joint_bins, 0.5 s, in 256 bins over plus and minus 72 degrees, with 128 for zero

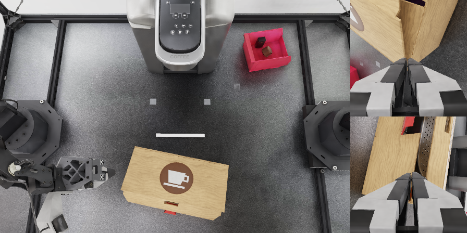R joints 56 36 -12 -56 91 46, -273 -62 143, 66 54 -51, 56 8 82, 0. L joints -41 -23 51 43 41 16, -123 170 163, 6 -64 -77, -7 76 -64, 0. Camera -165 1 815, 27 2 -96, 1 -100 -2

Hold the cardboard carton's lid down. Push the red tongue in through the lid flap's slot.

120 131 119 138 124 151 0 128 128 128 128 128 128 0
